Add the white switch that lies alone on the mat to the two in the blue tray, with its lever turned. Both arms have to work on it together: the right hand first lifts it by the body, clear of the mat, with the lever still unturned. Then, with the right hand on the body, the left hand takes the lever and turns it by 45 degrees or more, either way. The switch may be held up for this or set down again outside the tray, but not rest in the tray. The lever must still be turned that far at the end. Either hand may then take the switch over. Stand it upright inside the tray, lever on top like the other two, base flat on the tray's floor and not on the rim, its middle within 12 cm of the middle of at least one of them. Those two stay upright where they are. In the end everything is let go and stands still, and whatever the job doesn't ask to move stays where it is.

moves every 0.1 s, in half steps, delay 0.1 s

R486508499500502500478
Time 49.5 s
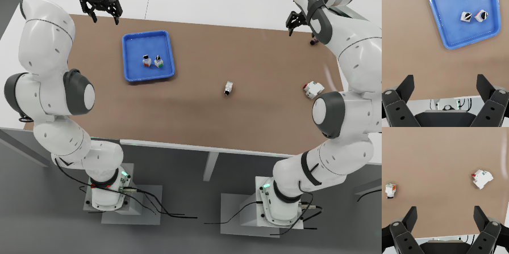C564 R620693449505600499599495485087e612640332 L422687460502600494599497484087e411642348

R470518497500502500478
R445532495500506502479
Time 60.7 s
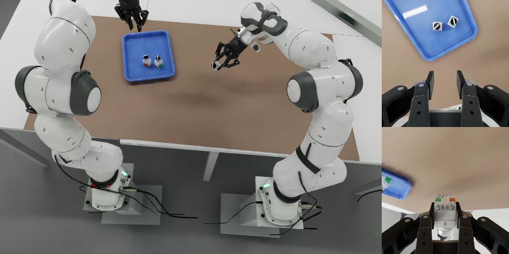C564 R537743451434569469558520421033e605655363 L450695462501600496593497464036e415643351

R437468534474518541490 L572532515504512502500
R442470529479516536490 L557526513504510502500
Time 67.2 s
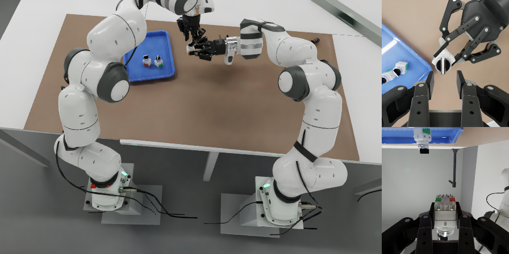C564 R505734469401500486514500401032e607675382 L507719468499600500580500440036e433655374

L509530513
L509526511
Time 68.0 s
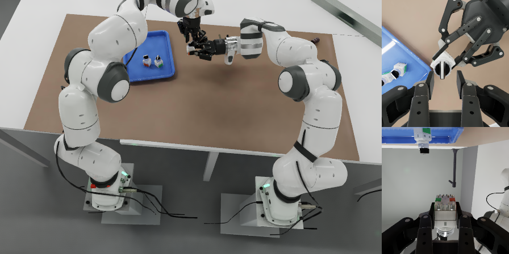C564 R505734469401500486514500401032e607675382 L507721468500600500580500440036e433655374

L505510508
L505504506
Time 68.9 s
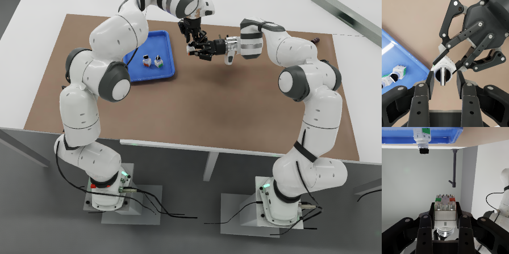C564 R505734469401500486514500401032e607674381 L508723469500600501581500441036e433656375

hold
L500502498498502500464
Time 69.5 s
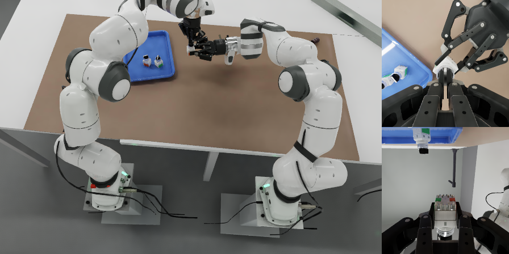C564 R505734469401500486514500401032e607674381 L508723470500600501581501441006e433656375

L504500496498502500493
L504500496498502500493
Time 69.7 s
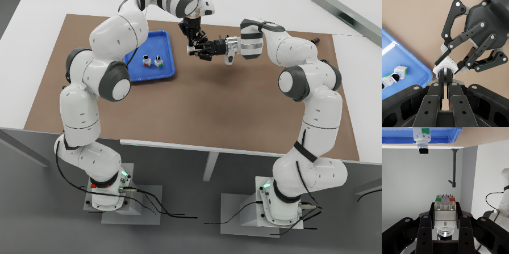C564 R505734469401500486514500401032e607674381 L508723470500600501581501441006e433656375

L504500496
L504500496
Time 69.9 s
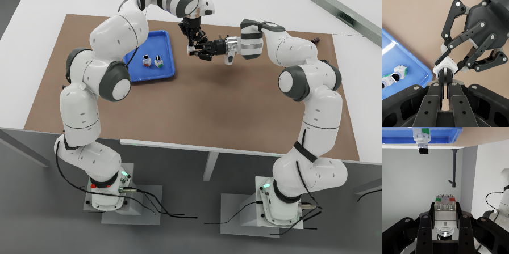C564 R505734469401500486514500401032e607674381 L508723470500600500581501441006e434656375

L502500496
L502500496
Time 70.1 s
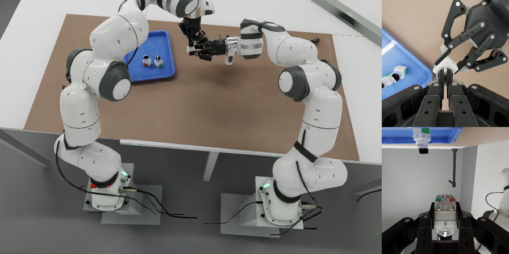C564 R505734469401500486514500401032e607674381 L508723470499600500580501441006e434657375

L502500496500522500494
L502500496500542500494
L502500496500576500494
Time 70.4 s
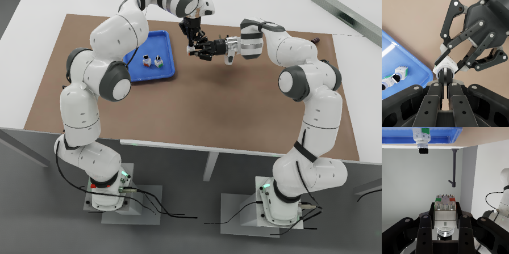C564 R505734469401500486514500401032e607674381 L508723470499600500577501436006e434657375

L502500496500600500494
L502500496500622500494
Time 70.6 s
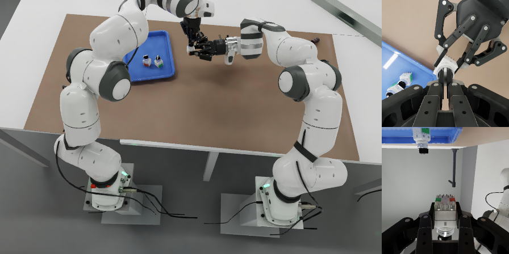C564 R505734469401500486514500401032e607674381 L508723470499600500562501422006e433657375

L502502496500634500494
L502502498500632500494
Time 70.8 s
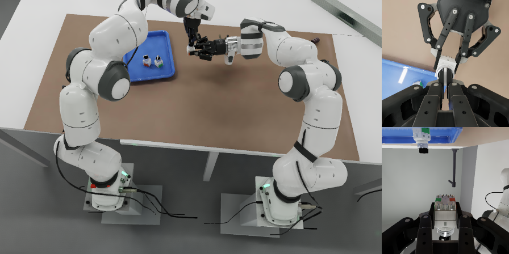C564 R505734469401500486514500401032e607674381 L508722469500600500534500406006e433657376

L502502498500626500494
L502502498500602500494
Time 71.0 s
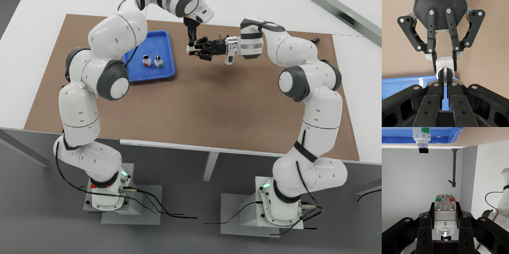C564 R505734469401500486514500401032e607674381 L507722469500600500491500400006e432657376

L502502500500578498494
L502502500500546498494
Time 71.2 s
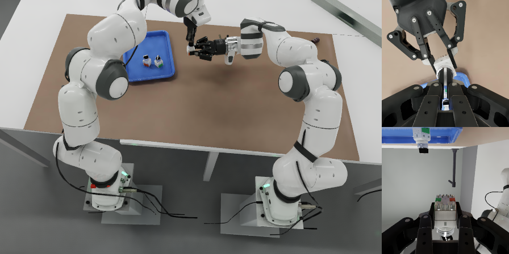C564 R505734469401500486514500401032e607674381 L507722469500600500473500404006e432657377

L502502500500524500494
L502502500502510500494
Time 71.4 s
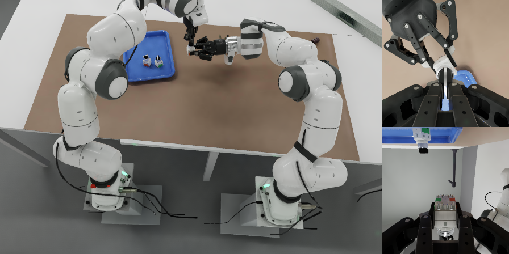C564 R505734469401500486514500401032e607674381 L507722469500600499460500408006e432657377

hold
hold
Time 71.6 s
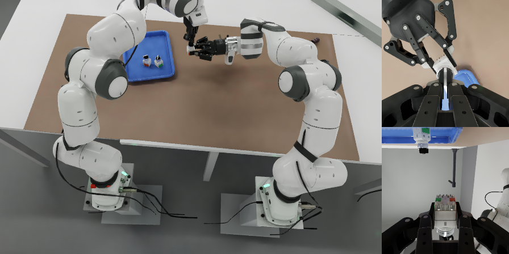C564 R505734469401500486514500401032e607674381 L507722469500600499459500409006e431657377

hold
R500500500500500500528
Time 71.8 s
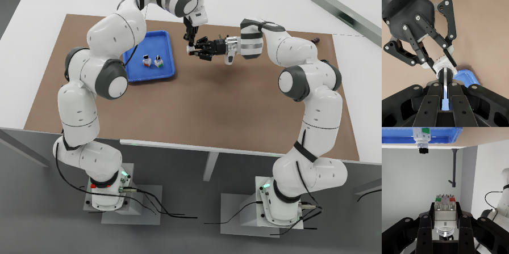C564 R505734469401500486514500401032e607674381 L507722469500600499459500409006e431657377

R500500500500500500528
R500500500500500500528
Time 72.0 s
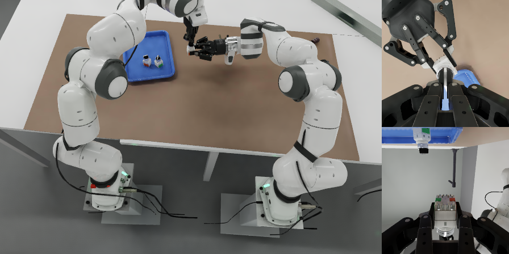C564 R505734469401500486514500401036e607674381 L507722469500600500458500409006e431657377

R500500500500500500520
R502500500500498500507 L491502507
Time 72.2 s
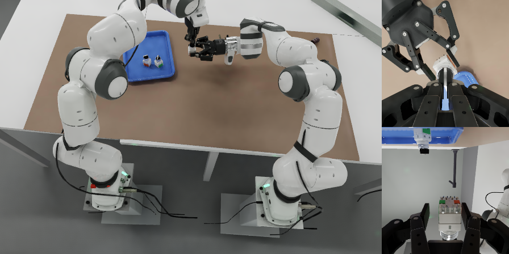C564 R505734469401501486514500401060e607674381 L509722467500600499457499410006e432657377

L487502509
L487502509
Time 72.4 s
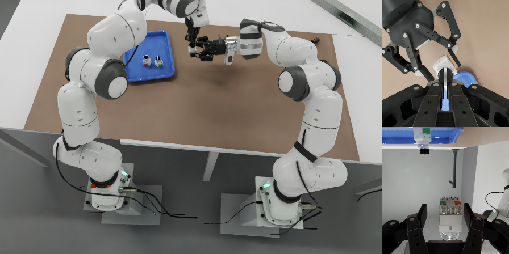C564 R505734469401501486514500401060e607674381 L509723468501600499457500410006e431657377

L489500507
L492498503
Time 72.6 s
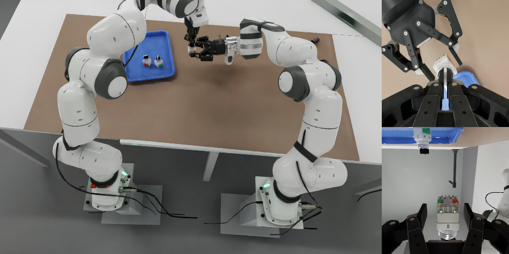C564 R505734469401501486514500401060e607674381 L508723469501600500458500409006e431657377

L496496500
L498496498
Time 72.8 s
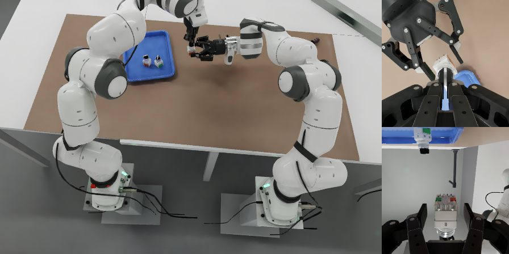C564 R505734469401501486514500401060e607674381 L507723469501600500458500409006e431657377

R504502498 L498496496
R522502500 L498496496
R540502502 L498496496
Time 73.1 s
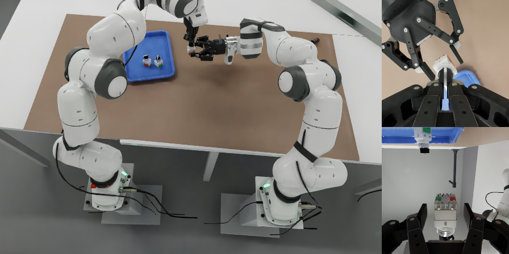C564 R505734469401500486514500401060e607674381 L507723469501600500458500409006e431657377

R567498508 L488496503
R587496510 L479496510
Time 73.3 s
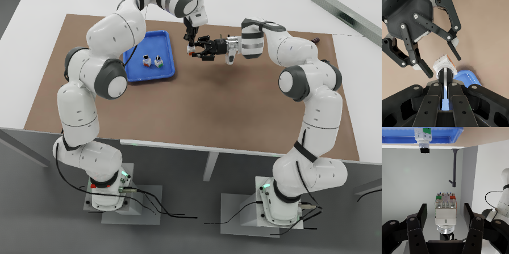C564 R508734470401500486514500401060e608674382 L507723469500600500458500409006e431657377

R599492511 L471496517
R573494505 L477498514
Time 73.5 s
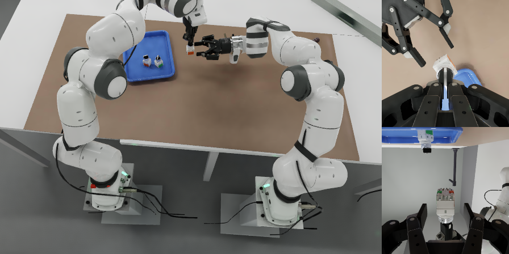C564 R514734471401499486514500401060e610674382 L506722470500600501459501409006e431656377

R564490502 L460496524
R558488499 L443496535
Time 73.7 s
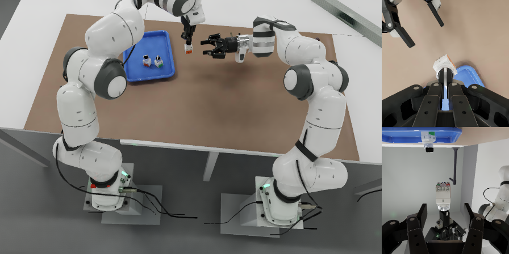C564 R521733473401499487513500401060e613674382 L504722471500600501459501409006e430656377

R560486496 L428494543
R554486497 L420496548
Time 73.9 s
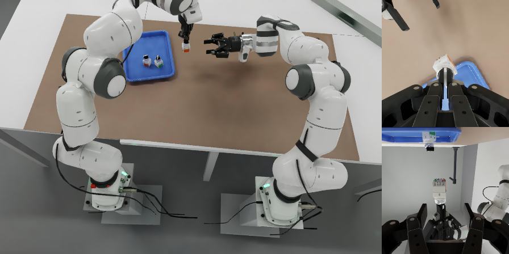C564 R526732473401499486514500401060e615674381 L498722475499600501459501409006e429656377

R546488496 L420500548
R536492495 L422502547496504496494
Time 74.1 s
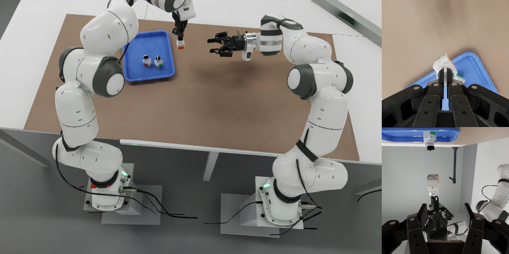C564 R529731474401499486514500401060e616674381 L493722478499600502459501409006e428656378

R521496492 L451502531496504496494
R511498491 L453508533496504496494
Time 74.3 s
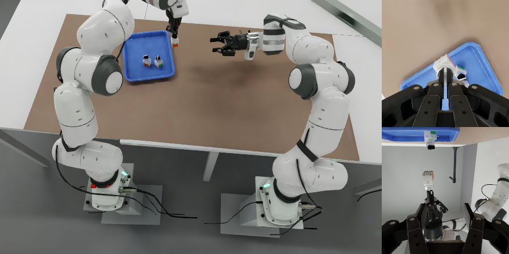C564 R531731474401499486514500401060e617673381 L486722482498600502459501409006e426656378

R505500491 L453516534495502494494
R503500492 L444522543495502494494
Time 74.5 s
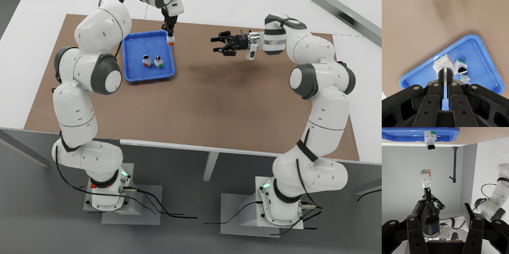C564 R532731474401499486514500401060e617673381 L481722484498600502459501409006e424656379

R501498494 L459522536495502494494
R502498496 L461538538495504492494
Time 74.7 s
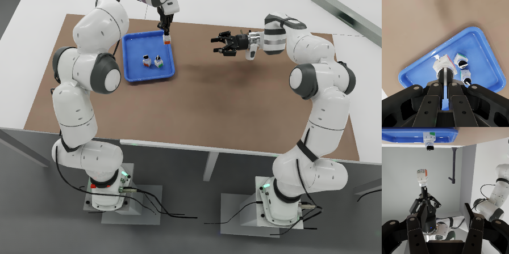C564 R532731473401500485515500401060e617673381 L475723487497600502459500409006e423656379

R502498496 L465552537495504492494
L460566542495504492494
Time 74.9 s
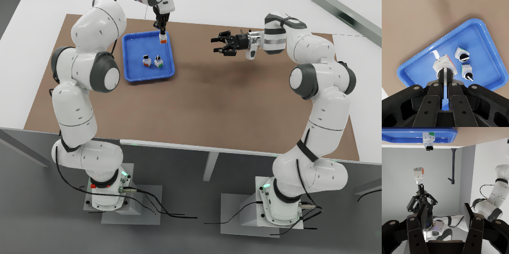C564 R532730473401500485515500401060e617673380 L472724489497600502459501409006e423657380

L464582540495502492494
L469592535495502492494
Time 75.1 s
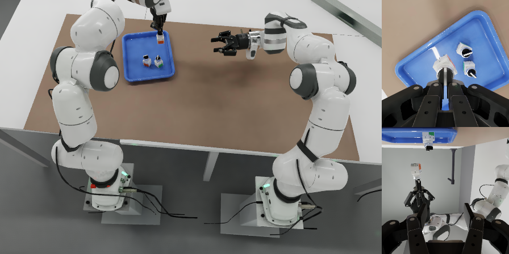C564 R532730473401501485515500401060e617673380 L468729492497600502459501409006e421658381

L479594528495502492494
L492594519495502494494
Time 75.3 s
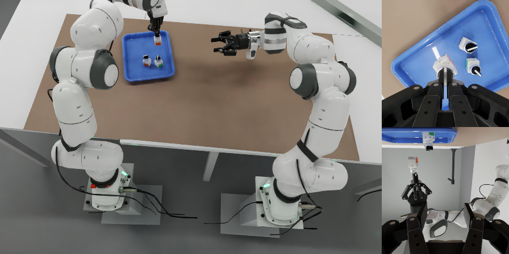C564 R532730473401501485515500401060e617673380 L464737495498600501459500409006e420659383

L499584512497502494494
L505570510497502494494
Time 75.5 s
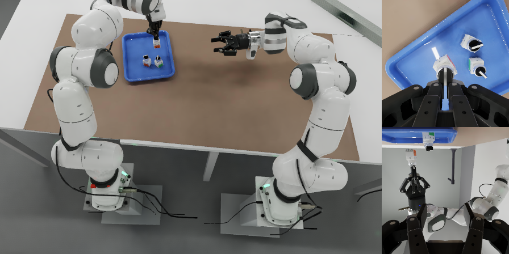C564 R532730473401501485515500401060e617673380 L463741495498600501459500409006e420660385

L507558507497504494494
L505548508
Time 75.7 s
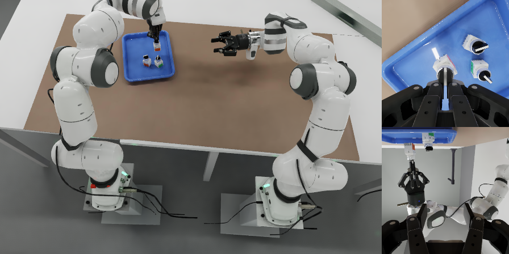C564 R532730473401501485515500401060e617673380 L463746495499600501459500409006e420660385

L505542508
L507534507
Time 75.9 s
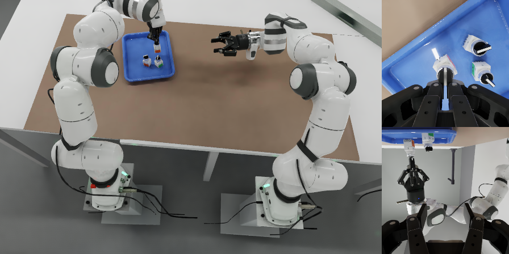C564 R532731473401501485515499401060e617673380 L463750495499600501459500409006e420661386

L507530507
L507530509
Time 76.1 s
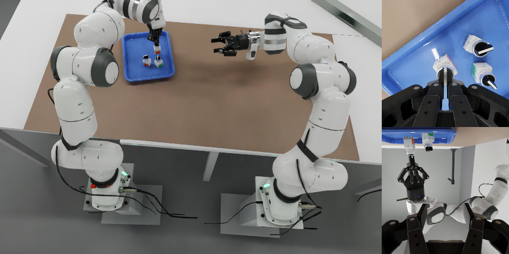C564 R532731473401501485515500401060e617673380 L463751495499600501459500409006e420661386

L507530509
L507528509
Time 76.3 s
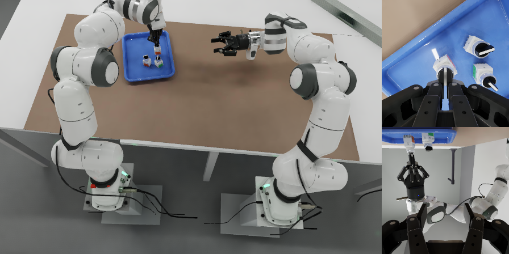C564 R532730473401501485515500401060e617673380 L463752495499600501459500409006e420661386

L507528509
L507528509
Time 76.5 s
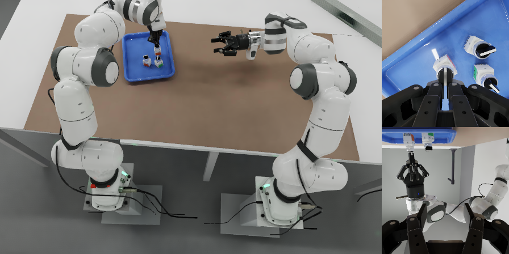C564 R532730473401501485515500401060e617672380 L463754495499600501458500409006e420661386

L507524509
L505520510
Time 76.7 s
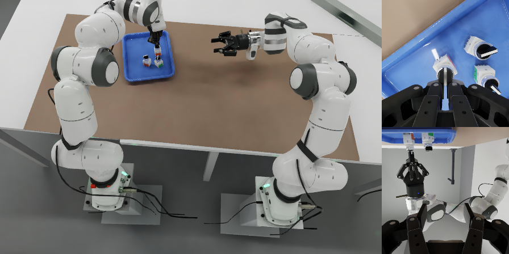C564 R532730473401501485515500401060e617672380 L463754495499600501458500409006e420661387

L505516510
L505514512
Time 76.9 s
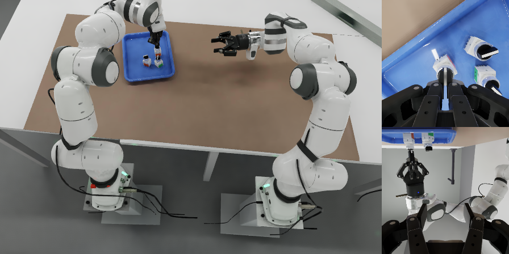C564 R532730473401501485515500401060e617672380 L463755495499600501458500409006e420661387

L507514511
L507514511
L507512509
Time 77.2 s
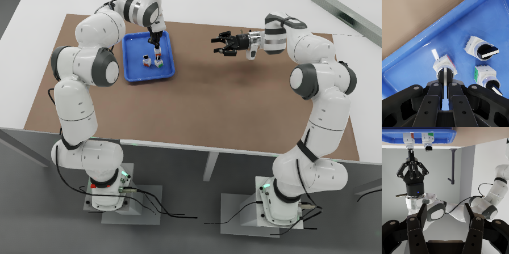C564 R532730473401501485515500401060e617672380 L463756495499600501458500409006e420662387

L507508509
L507500509
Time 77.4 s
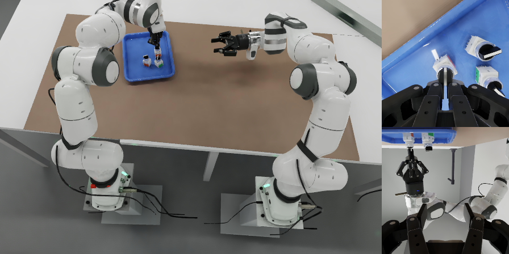C564 R532730473401501485515500401060e617672380 L463757495500600500458500409006e420662387

L507498505
L506498503
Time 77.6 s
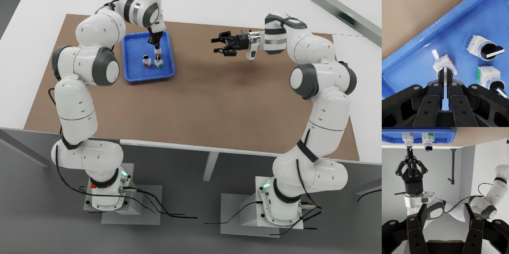C564 R532730473401501485515500401060e617672380 L463757496500600501458501409006e419663388

L504498500
L502498496
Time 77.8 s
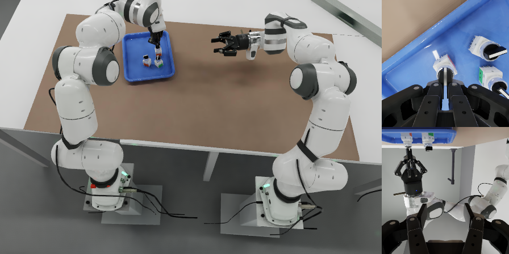C564 R532730473401501485515500401060e617672380 L464757497501600501458501409006e419663389

L499498494
L499498494
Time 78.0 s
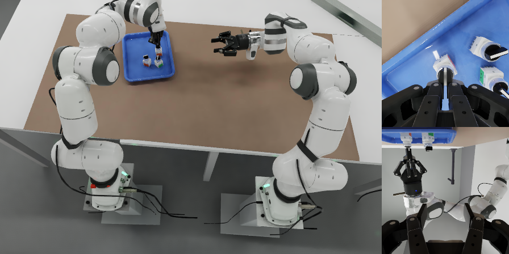C564 R532730473401501485515500401060e617672380 L464757497501600501458501409006e419663389

L497498494
L498498496
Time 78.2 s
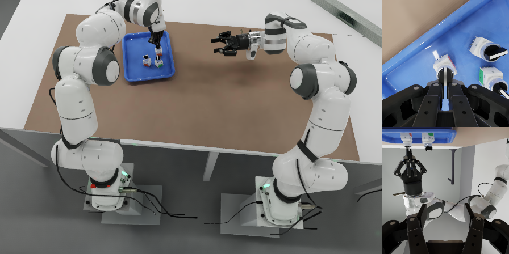C564 R532730473401501485515500401060e617672380 L464757497501600500457501410006e419663389

hold
hold
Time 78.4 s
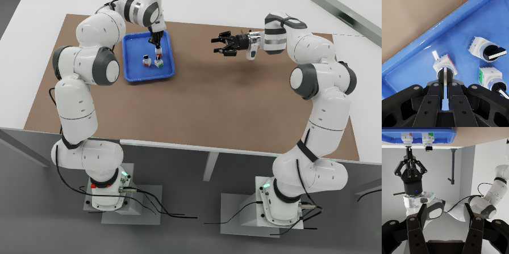C564 R532730473401501485515500401060e617672380 L464757496501600500457500409006e419663389

hold
hold
L500500500500498500530
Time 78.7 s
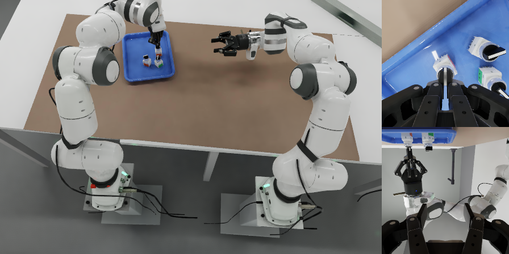C564 R532730473401501485515500401060e617672380 L464757496501600500458500409006e419663389

L500500500500498500530
L500488500500498500529
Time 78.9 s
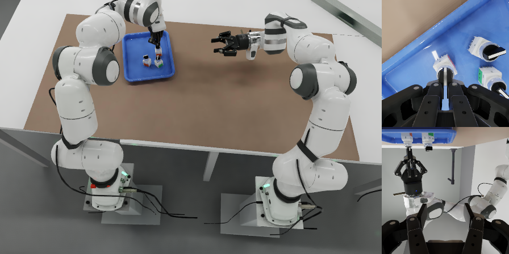C564 R532730473401501485515500401060e617672380 L464757496501600500458500409013e419663389

L500476500500498500516
L500452498
